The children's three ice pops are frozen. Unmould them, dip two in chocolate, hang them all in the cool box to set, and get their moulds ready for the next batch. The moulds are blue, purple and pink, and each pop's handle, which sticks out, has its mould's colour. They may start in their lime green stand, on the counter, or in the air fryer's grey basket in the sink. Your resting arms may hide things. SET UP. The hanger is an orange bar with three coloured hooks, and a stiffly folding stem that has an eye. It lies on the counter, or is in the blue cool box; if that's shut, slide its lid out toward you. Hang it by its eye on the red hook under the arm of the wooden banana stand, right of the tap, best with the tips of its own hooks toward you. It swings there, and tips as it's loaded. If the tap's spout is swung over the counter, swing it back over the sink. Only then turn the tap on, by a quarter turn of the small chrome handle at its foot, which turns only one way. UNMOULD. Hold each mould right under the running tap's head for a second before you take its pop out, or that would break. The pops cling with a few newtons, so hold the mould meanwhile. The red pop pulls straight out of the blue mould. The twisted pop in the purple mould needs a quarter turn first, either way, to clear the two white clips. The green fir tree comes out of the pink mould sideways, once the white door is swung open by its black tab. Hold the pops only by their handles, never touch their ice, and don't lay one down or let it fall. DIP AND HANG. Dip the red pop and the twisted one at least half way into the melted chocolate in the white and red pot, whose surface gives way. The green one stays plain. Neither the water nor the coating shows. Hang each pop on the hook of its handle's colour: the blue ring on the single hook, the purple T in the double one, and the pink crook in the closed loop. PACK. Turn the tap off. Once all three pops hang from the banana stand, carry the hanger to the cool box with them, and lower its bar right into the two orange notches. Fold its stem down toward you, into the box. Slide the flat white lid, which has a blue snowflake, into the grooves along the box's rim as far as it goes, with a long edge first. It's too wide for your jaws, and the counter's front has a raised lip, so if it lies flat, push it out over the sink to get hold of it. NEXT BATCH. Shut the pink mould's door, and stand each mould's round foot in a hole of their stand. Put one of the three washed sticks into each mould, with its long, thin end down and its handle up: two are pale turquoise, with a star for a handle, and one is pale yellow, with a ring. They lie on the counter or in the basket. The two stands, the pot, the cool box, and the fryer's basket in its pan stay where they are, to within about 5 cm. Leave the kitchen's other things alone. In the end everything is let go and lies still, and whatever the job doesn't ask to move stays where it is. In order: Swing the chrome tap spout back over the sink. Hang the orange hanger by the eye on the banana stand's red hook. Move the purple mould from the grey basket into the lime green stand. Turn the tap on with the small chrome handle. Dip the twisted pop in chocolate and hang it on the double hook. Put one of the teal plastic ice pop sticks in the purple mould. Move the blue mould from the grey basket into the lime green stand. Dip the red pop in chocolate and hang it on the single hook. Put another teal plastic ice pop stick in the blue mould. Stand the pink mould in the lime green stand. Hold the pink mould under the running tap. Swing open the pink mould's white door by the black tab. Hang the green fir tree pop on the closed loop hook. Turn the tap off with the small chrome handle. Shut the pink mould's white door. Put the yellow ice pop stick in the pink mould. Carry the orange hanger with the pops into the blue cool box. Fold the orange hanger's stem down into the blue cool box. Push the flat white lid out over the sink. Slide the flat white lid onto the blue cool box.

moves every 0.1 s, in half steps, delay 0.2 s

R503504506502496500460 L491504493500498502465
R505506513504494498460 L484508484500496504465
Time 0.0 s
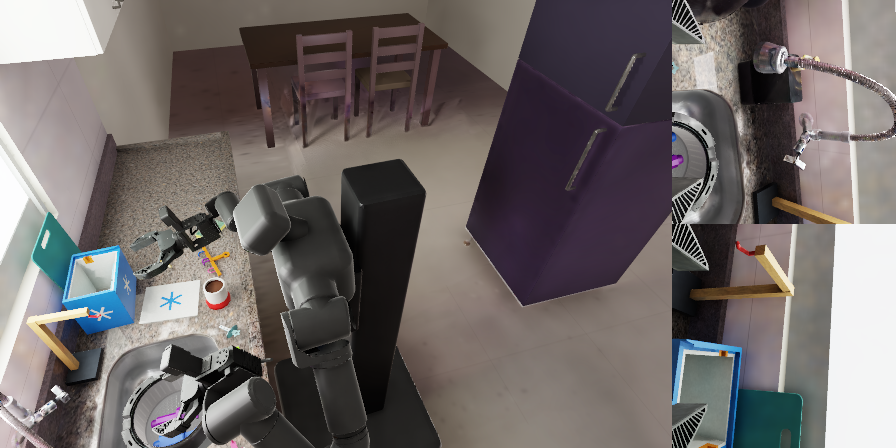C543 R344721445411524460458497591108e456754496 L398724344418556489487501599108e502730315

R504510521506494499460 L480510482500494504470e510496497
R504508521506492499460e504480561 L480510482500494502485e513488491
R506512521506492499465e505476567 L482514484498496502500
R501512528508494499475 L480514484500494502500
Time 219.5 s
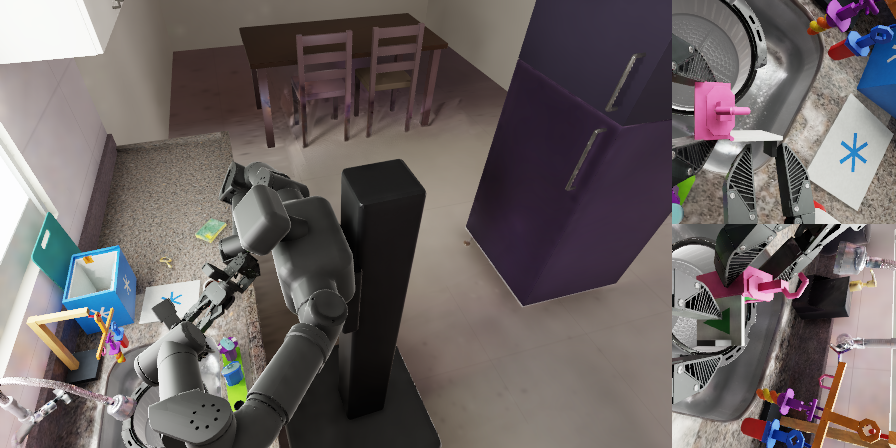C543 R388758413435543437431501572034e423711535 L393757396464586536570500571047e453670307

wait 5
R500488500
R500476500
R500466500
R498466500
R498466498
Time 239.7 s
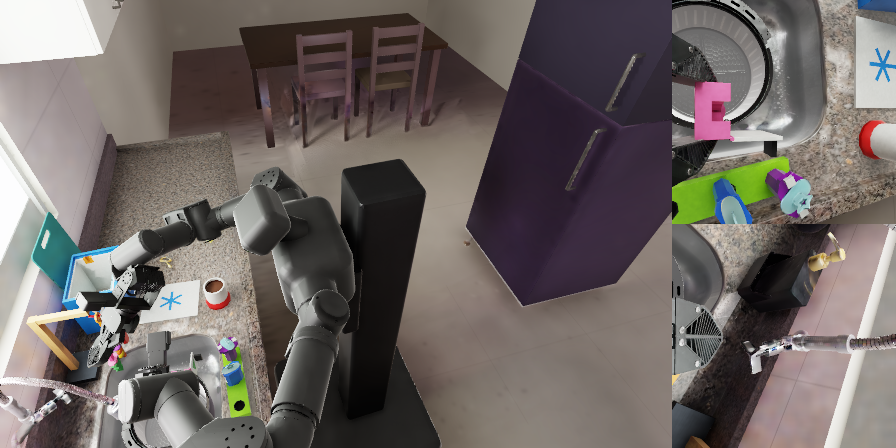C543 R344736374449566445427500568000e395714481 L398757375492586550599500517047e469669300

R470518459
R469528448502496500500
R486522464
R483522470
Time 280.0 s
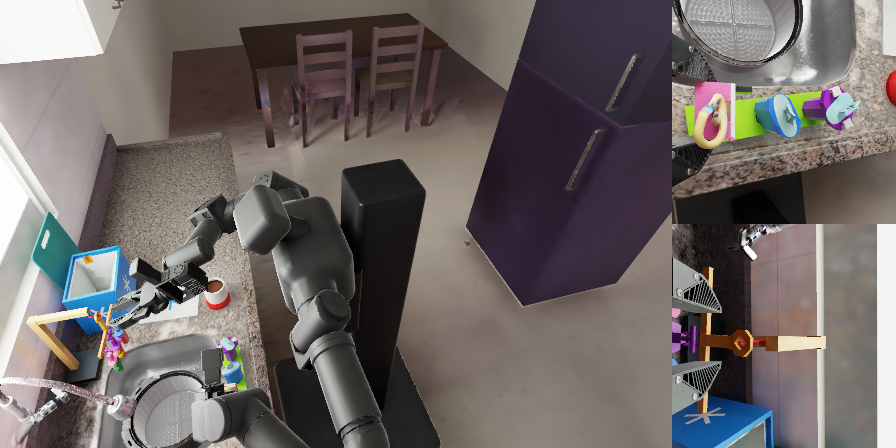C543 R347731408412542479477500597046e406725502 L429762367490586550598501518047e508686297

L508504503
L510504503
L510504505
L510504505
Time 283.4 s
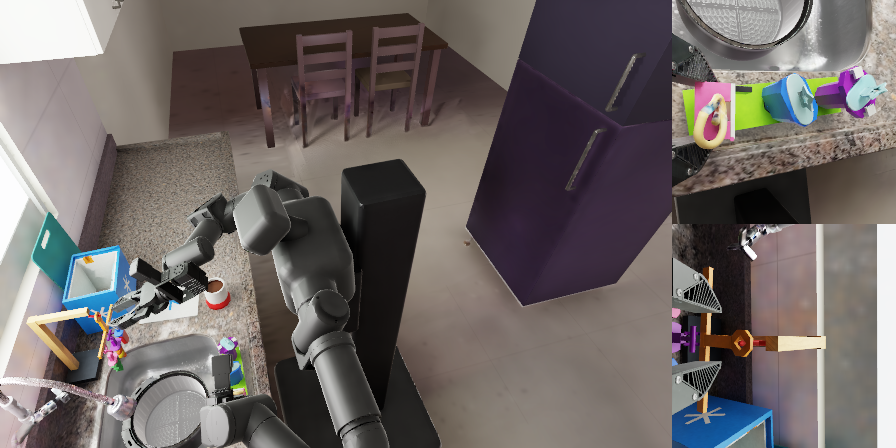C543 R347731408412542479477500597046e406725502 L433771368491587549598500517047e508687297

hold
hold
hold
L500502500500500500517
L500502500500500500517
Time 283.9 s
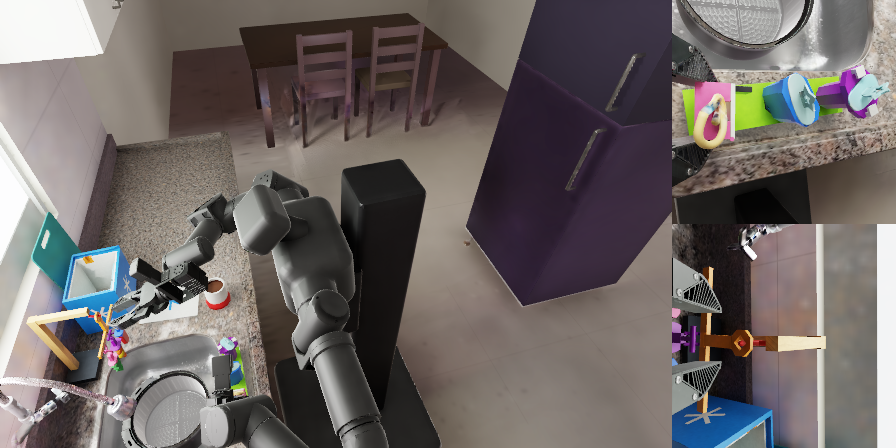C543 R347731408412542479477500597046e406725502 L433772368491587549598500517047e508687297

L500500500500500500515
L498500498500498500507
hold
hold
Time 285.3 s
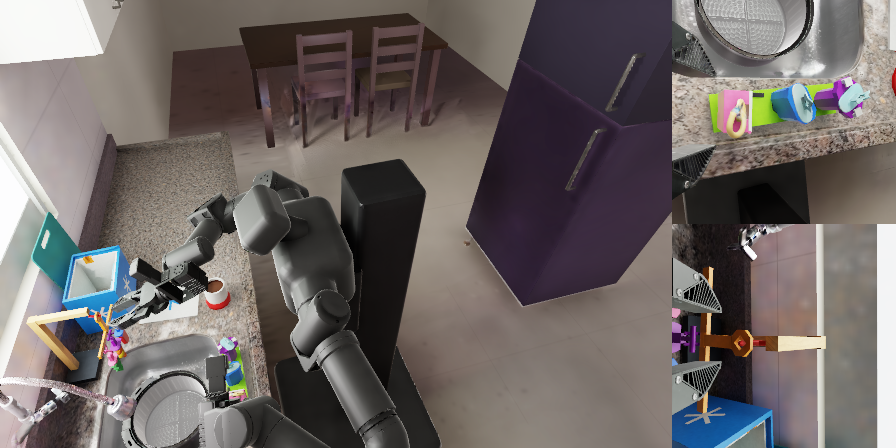C543 R347731408412542479477500597046e406725502 L434759360491586549598499518063e519692301

hold
R482508496496500500500
R471516493492500499500
R468518497494502497500
R474516499496502498500
R484508498
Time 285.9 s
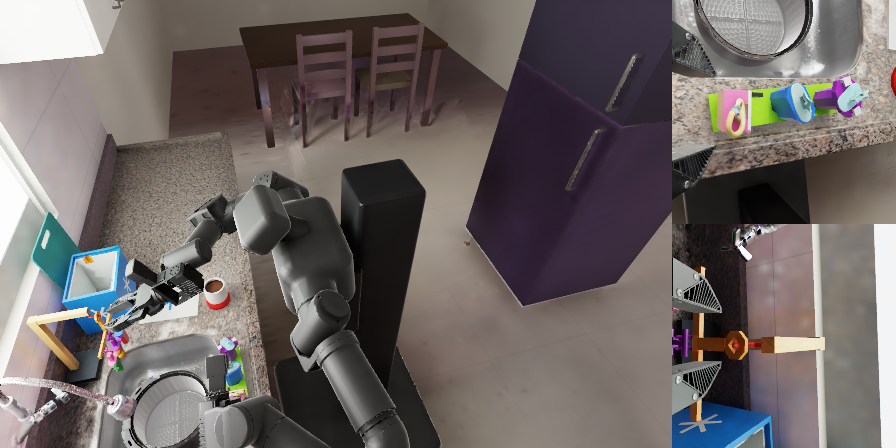C543 R344732407412542478477503597046e406725502 L434758361491587549598500518063e519692301

R488506497
R488506495
R486506497
R486506497e507512495
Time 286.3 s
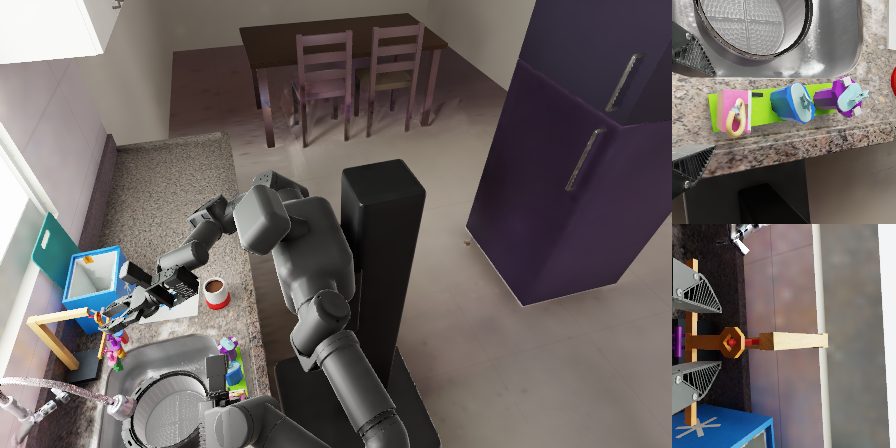C543 R340735407412542478477504597046e407725502 L434758361491587549598500518063e519692301

R486506497e507512493
R488510497
R492506499
R498502500500500500460
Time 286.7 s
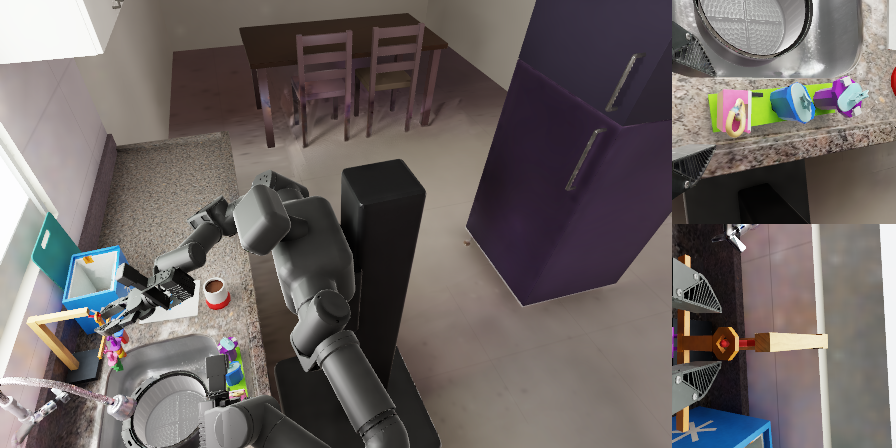C543 R337736406412542478477504597046e407727501 L434758361491587549598500518063e519692301

R500500500500500500460
R500502500500500500465
R500500500500500500484
R500500500500500500487
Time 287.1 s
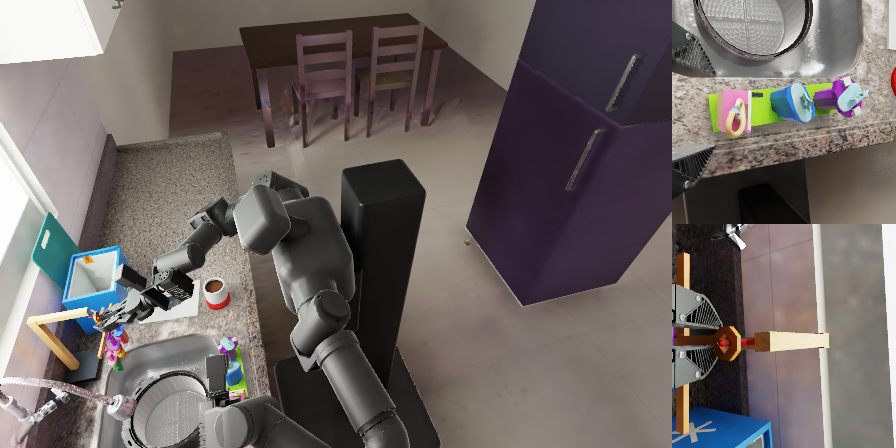C543 R336736406412542478477504597015e407727500 L434758361491587549598500518063e519692301

R500500500500500500487
R500500500500500500487
hold
hold
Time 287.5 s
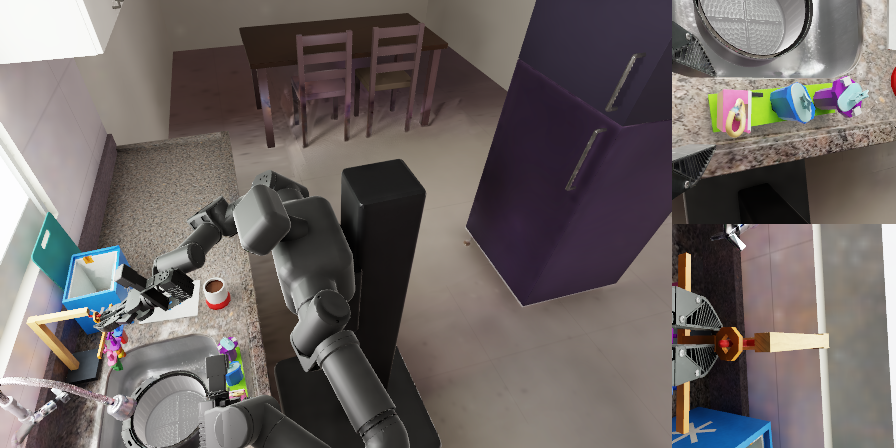C543 R336736406412542478477504597014e407727500 L434758361491587549598500518063e519692301

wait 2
R502498502504498504490
R506494505509498509490
R512494503505498507490
R516492502
R537492510
R557494514
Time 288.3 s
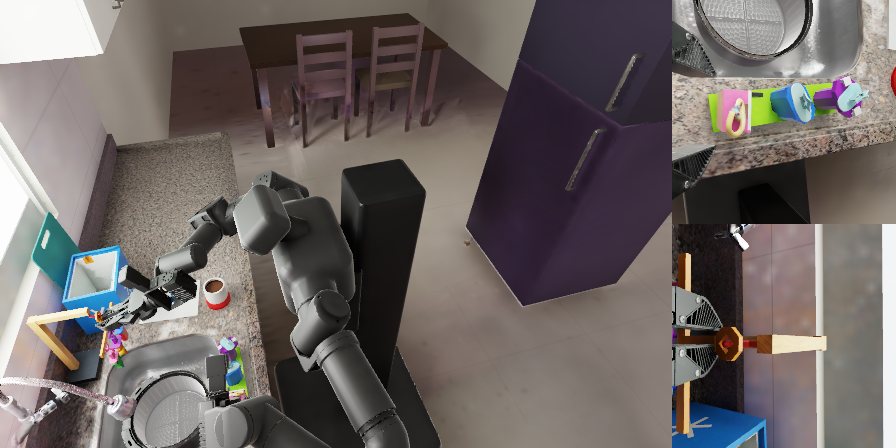C543 R337736406411540478476500597014e407727501 L434758361491587549598500518063e519692301

R548490517e523518514
R532484521e520512518
R507454547500498500490
R493430568
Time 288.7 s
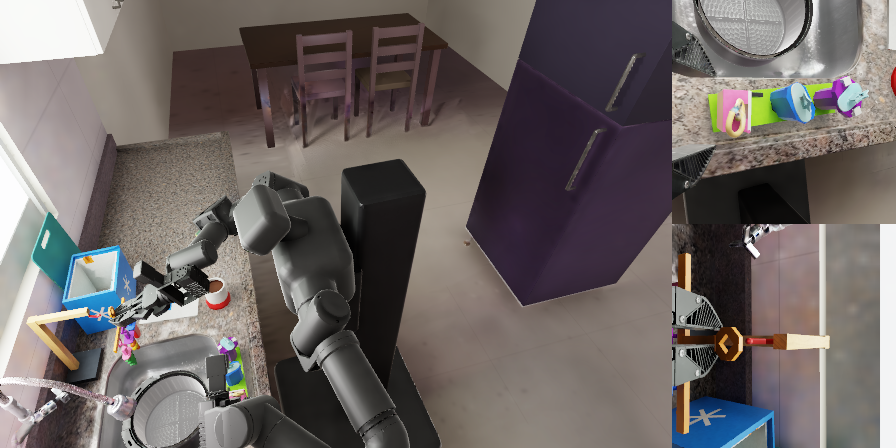C543 R346734409411540478476500597014e410728503 L434758361491587549598500518063e519692301

R479408582500498504490
R481406582498496504490
R481404586499496506490
R481402586499498506490
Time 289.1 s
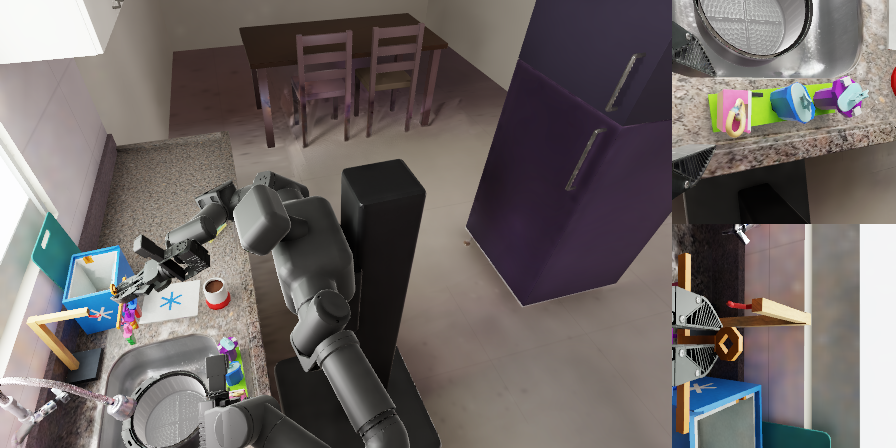C543 R346724420412542476474500596014e410721514 L434758361491587549598500518063e519692301

R471410581500498504490
R462416576
R449436565502500504490
R443454548
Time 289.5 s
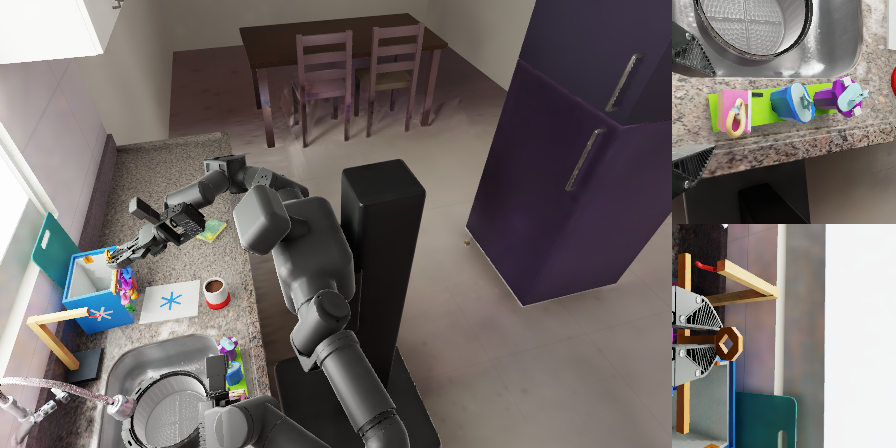C543 R342706438413541472469501595014e415704532 L434758361491587549598500518063e519692301

R452472535
R447480527
R435486521
R427488520
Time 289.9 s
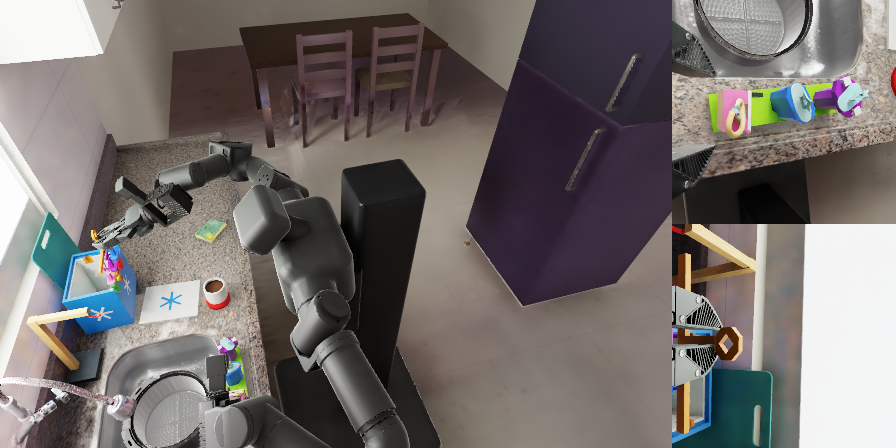C543 R332698447413540472469499595014e417696537 L434758361491587549598500518063e519692301

R457492511
R457492509
R440492512
R428492516
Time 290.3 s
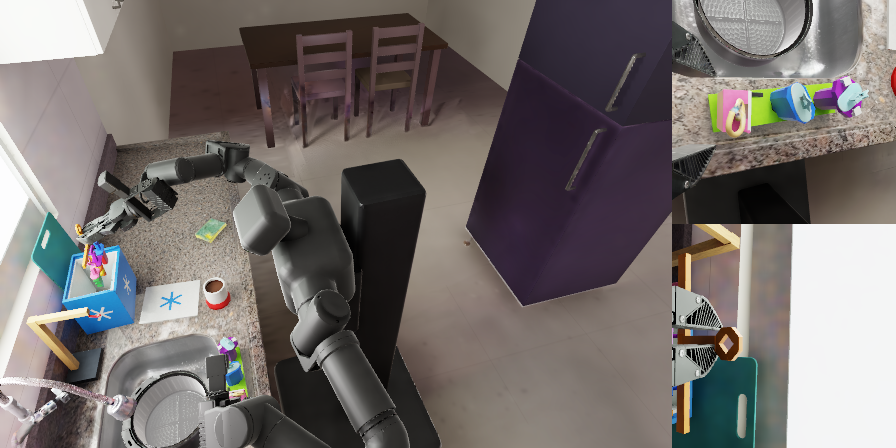C543 R320697450412540472469499595014e414696535 L434758361491587549598500518063e519692301

R451490511
R453494509
R438494512
R442496514e479508474
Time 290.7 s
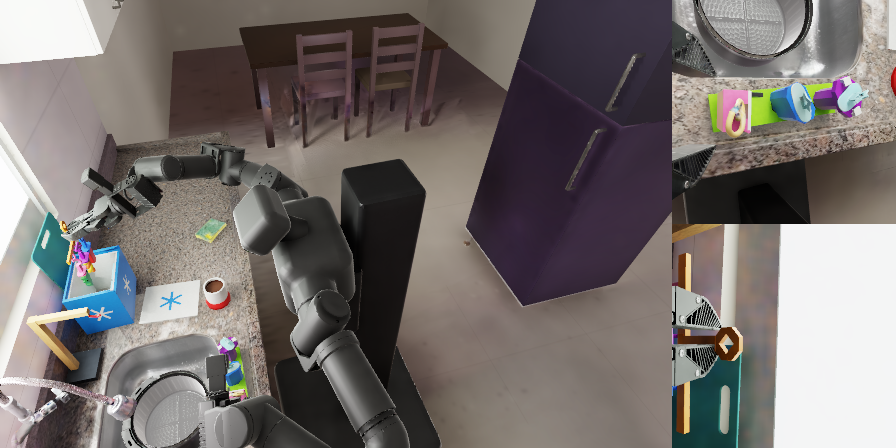C543 R309696453412540472469499595014e411697531 L434758361491587549598500518063e519692301

R463508508e488514483
R476522501
R488550501
R498568500
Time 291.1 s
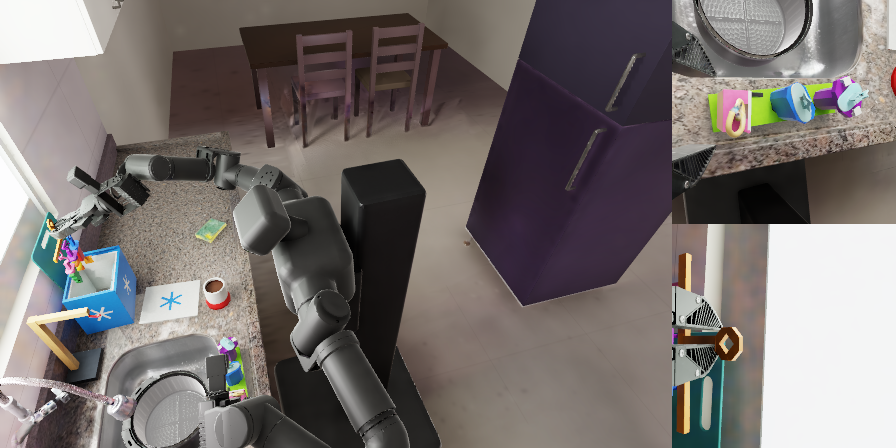C543 R299697455412539472469499595014e408698528 L434758361491587549598500518063e519692301

R504582498
R502552498
R502550498
R500556500
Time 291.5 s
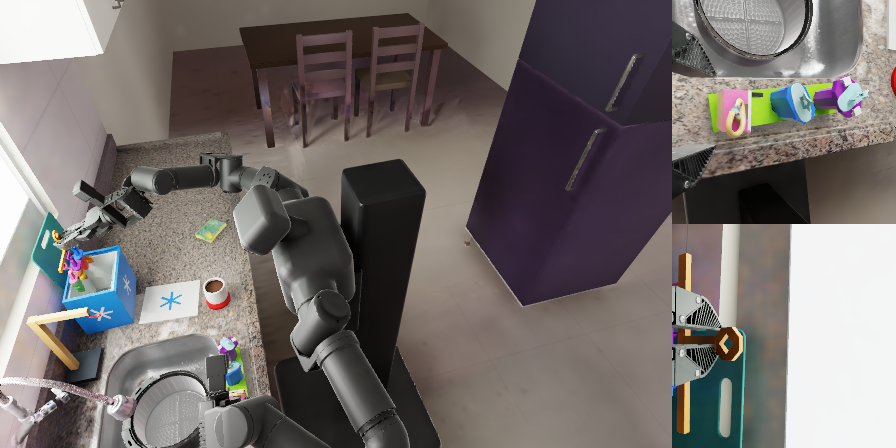C543 R298709455412539472470499595014e411703529 L434758361491587549598500518063e519692301

R504576498
R504556498
R502544498
R500536498
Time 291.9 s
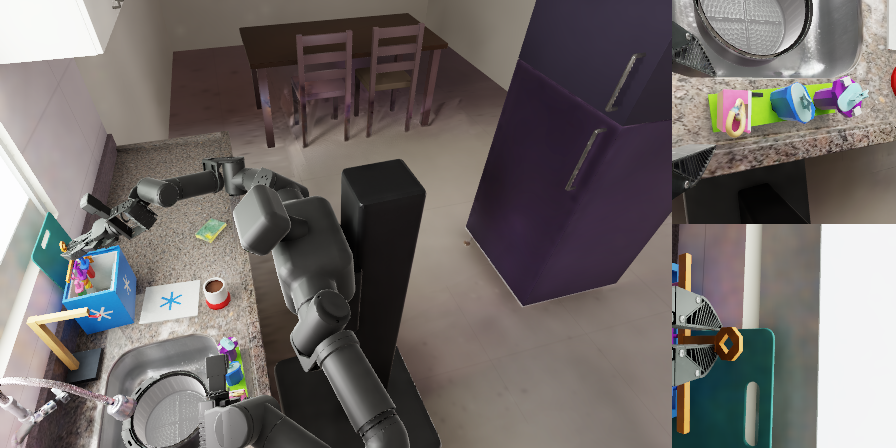C543 R298721455412539472470499595014e413706530 L434758361491587549598500518063e519692301

R502540498e510524497
R502532498e509522495
R500524498
R500516500
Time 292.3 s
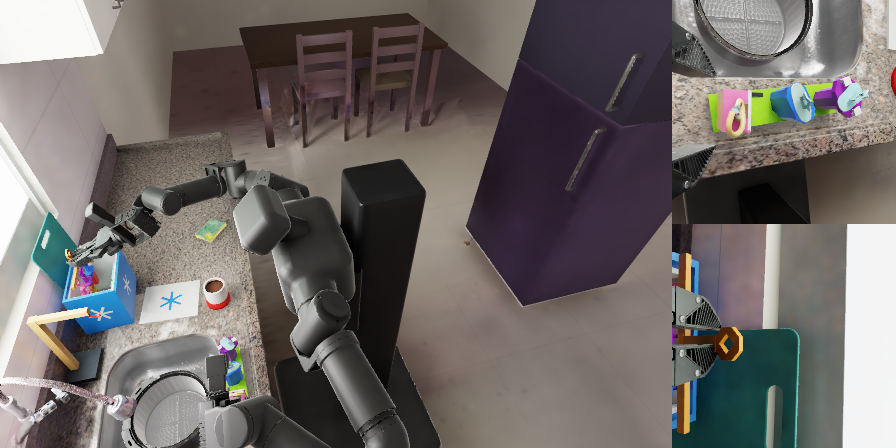C543 R298727455412539472470499595014e415709530 L434758361491587549598500518063e519692301

R500512498
R500514498
R500514498
R500514498
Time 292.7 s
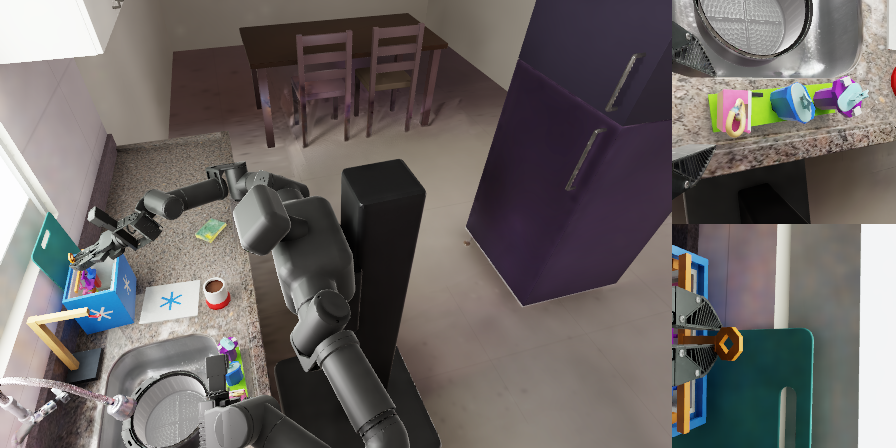C543 R298732455412540472470499595014e416711529 L434758361491587549598500518063e519692301

R500508498
hold
hold
hold
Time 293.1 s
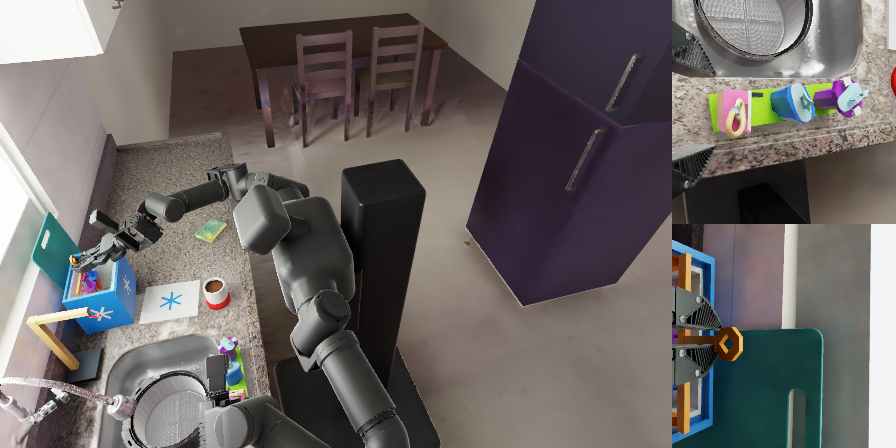C543 R298734455412540472470499595014e416712529 L434758361491587549598500518063e519692301

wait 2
R502508500
R502516500498500500490
R504524498
R502522500
R502518500
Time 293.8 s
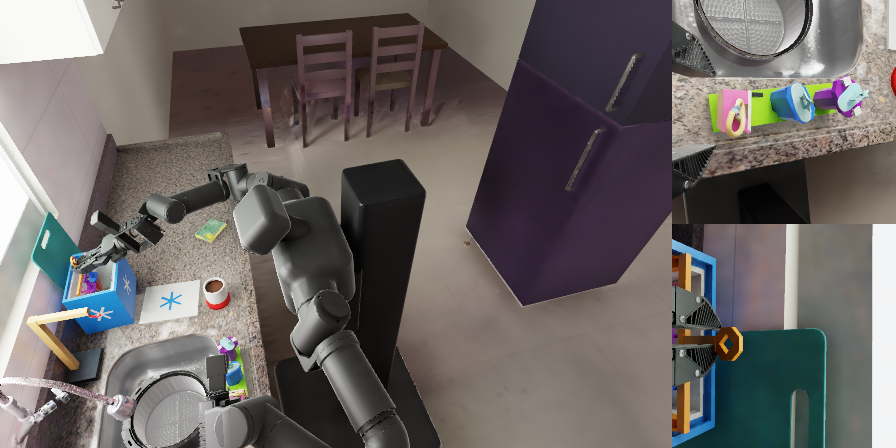C543 R298736455412539472470500595014e417713529 L434758361491587549598500518063e519692301

R500512500
R500512500
R500514500
R500518500
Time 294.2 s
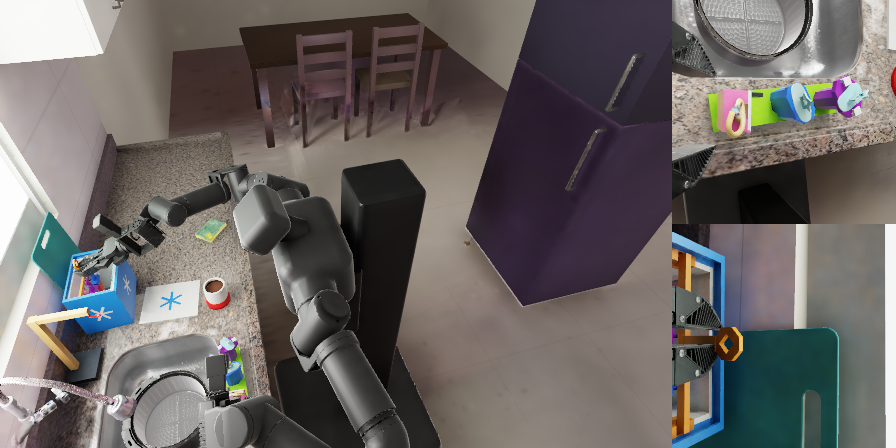C543 R298739455412539472470500595014e417714529 L434758361491587549598500518063e519692301

R500512500
R500504500500500500529
R500500500500500500529
R502502500500500500525
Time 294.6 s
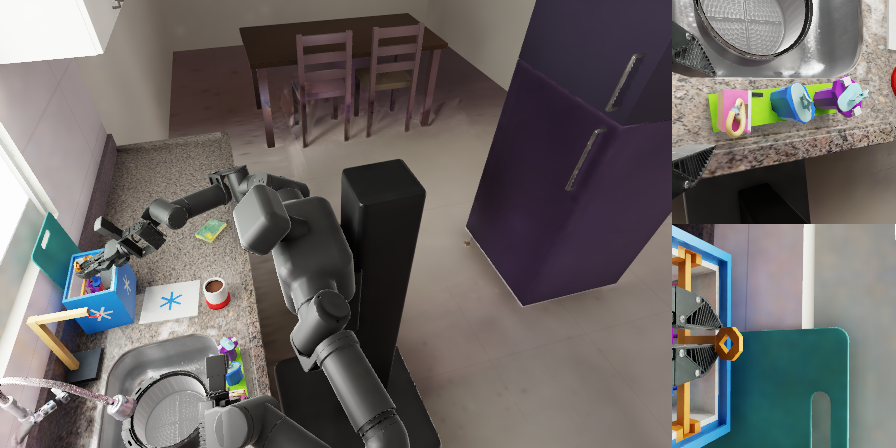C543 R298741455412539472470500595014e418715529 L434758361491587549598500518063e519692301

R502502500500498500509
hold
hold
hold
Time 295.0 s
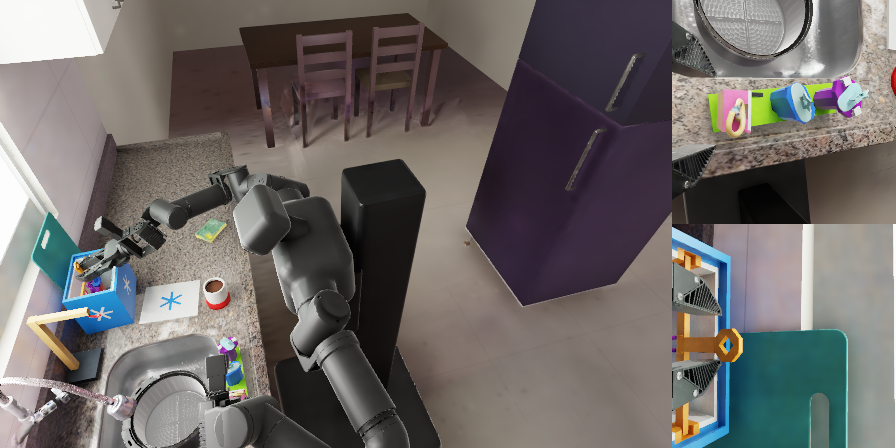C543 R298741455412539471469500595041e417714529 L434758361491587549598500518063e519692301

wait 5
R500474498503502486500
R502446500509502475500
R492406497509500477500
R492406499509500475500
R490422497507500477500
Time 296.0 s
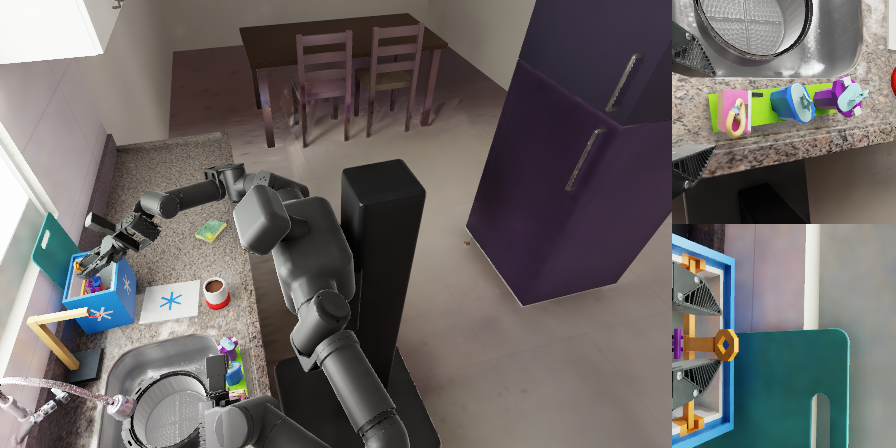C543 R300737455419552474469500595041e413710527 L434758361491587549598500518063e519692301

R487438495506502481500
R485468492506502479500
R481484488504500480500
R483490492504500482500
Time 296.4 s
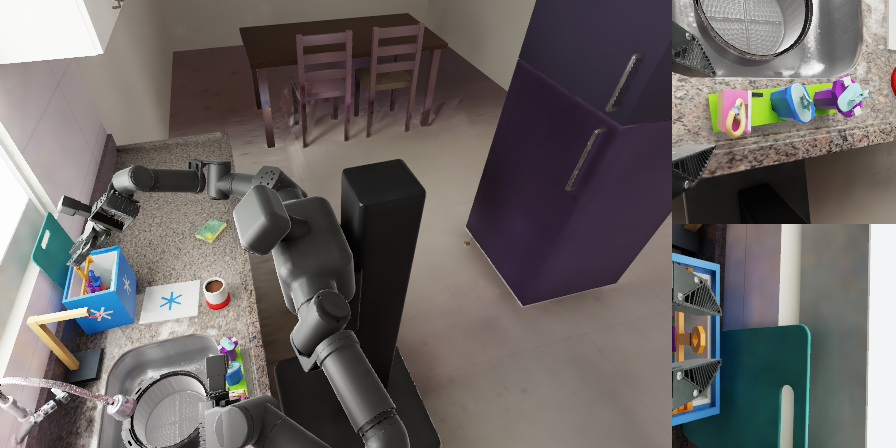C543 R299726456430568478470500595041e401701517 L434758361491587549598500518063e519692301

R485494492506500485500
R485494490506500485500
R487494491506500483500
R489492493503500486500
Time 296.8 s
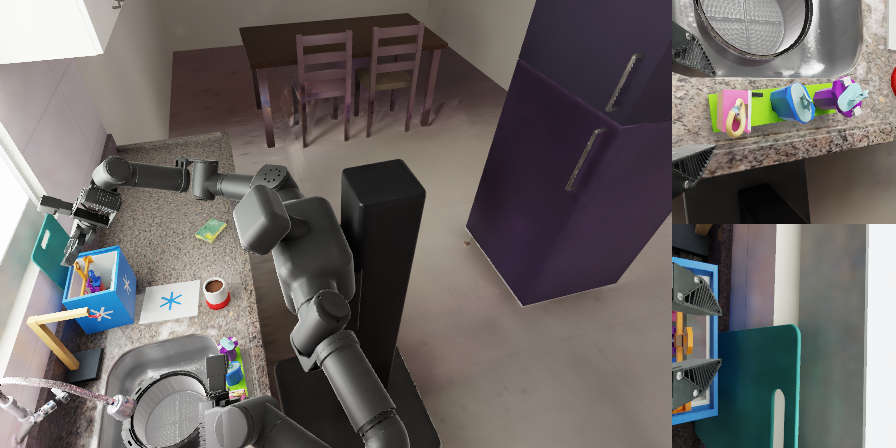C543 R296725455439577481470500596041e394693507 L434758361491587549598500518063e519692301

R492492495e492464485
R498496498e500480502
R500500504502500500460
R500498500502498500460
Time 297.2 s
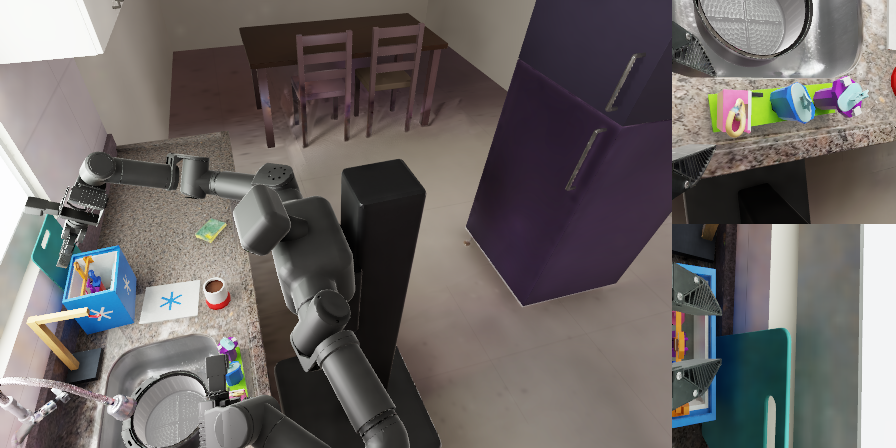C543 R294725453445582482470501595041e391685501 L434758361491587549598500518063e519692301

R500498498500498500469
R500498496500500500489
hold
hold
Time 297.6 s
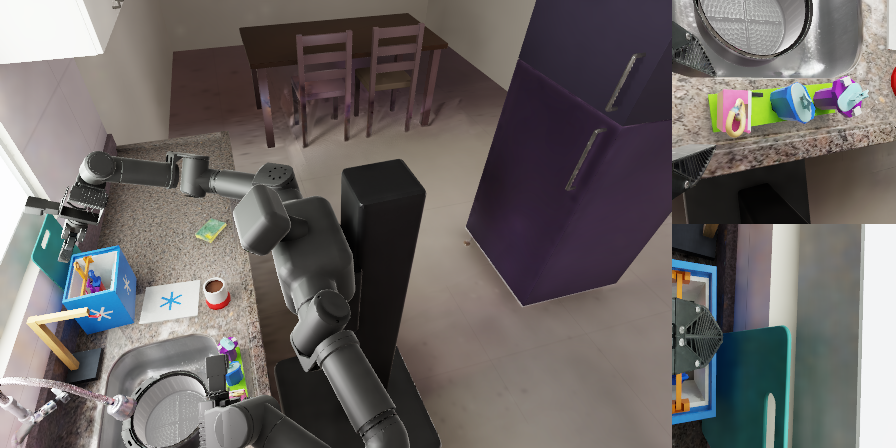C543 R294724454445582483470500595000e391684501 L434758361491587549598500518063e519692301

hold
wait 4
R498528500
R496554500
R523548510
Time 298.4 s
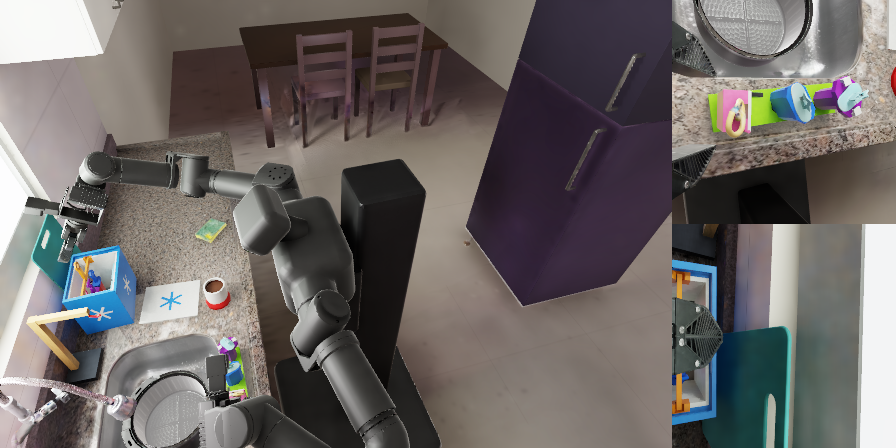C543 R294725453445582483470500595000e391685502 L434758361491587549598500518063e519692301

R546522519
R554514524
R556522522e533524566
R554538522e536524560
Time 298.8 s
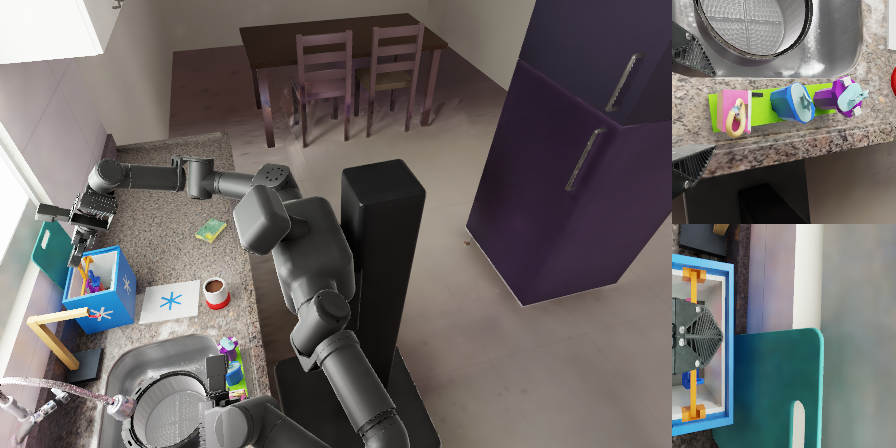C543 R298731454445582483470500595000e393690506 L434758361491587549598500518063e519692301

R544546523
R529536513
R519530508
R513530505
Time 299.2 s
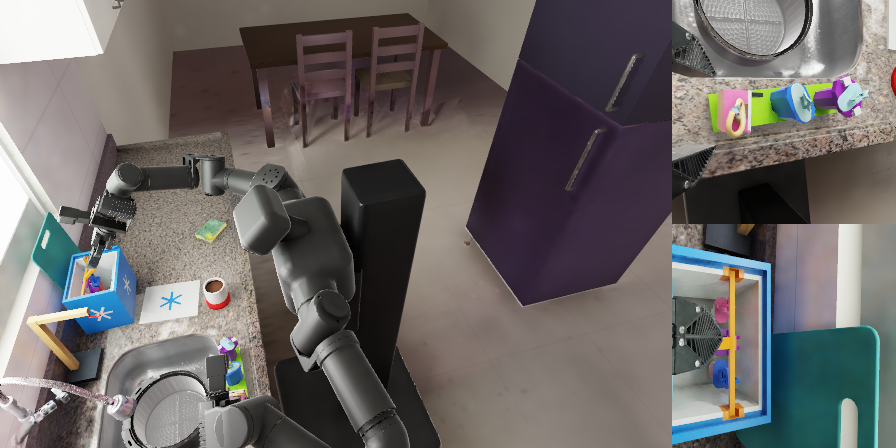C543 R308736458445582483470500595000e399695517 L434758361491587549598500518063e519692301

R513532505
R510526505
R506514505
R502512504
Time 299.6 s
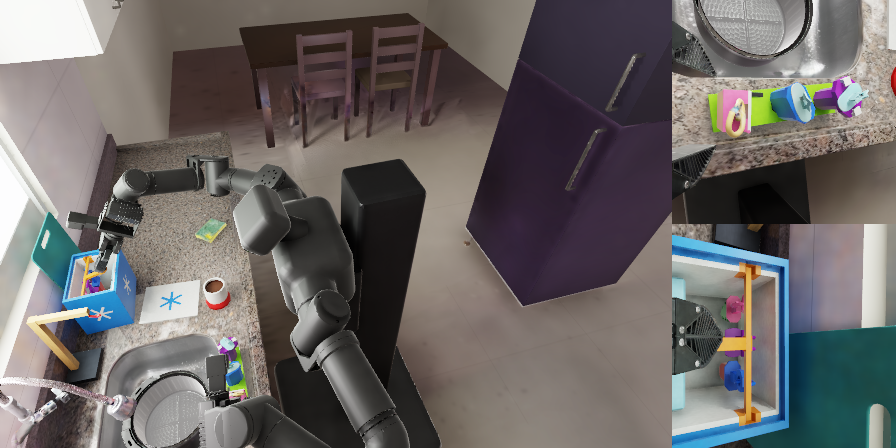C543 R311743459445582483470500595000e402698520 L434758361491587549598500518063e519692301

R500514502
R502516502
R502516502
R502516502
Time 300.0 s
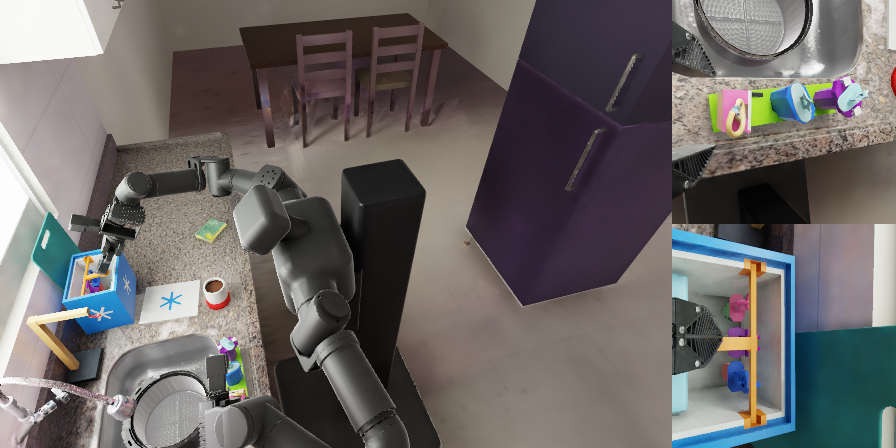C543 R312745459445582483470500595000e403699521 L434758361491587549598500518063e519692301

R502514502
R502508502
R500502502
hold
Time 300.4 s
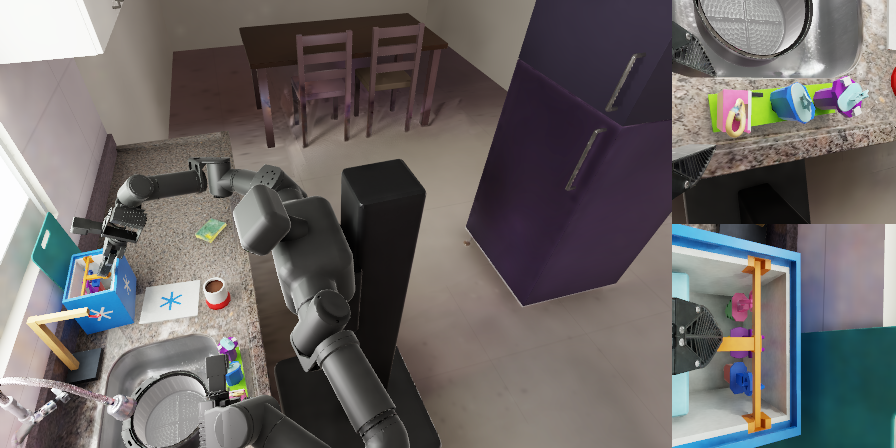C543 R312748459445582483470500595000e403700521 L434758361491587549598500518063e519692301

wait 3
R523470510
R544440517500498500500
R542448521502488498500
R534474520505480494500
